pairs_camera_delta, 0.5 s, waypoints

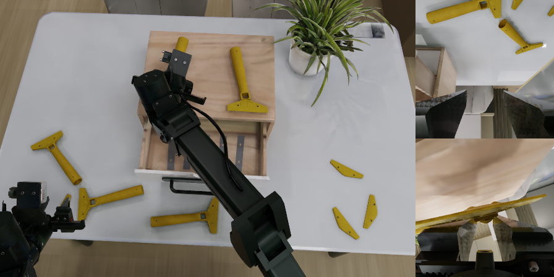R -87 -157 846, 2 -61 79, -93 -29 -20, 23. L -328 139 740, 1 -42 91, -100 -2 0, 44. Camera 969, -1 -39 -92

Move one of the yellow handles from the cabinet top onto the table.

R: position x=+8 y=+10 z=-40 rotation rx=+0.2 ry=-1.8 rz=-6.6 grip=-11 | L: position x=+0 y=+0 z=+0 rotation rx=+0.0 ry=+0.0 rz=-0.1 grip=+1
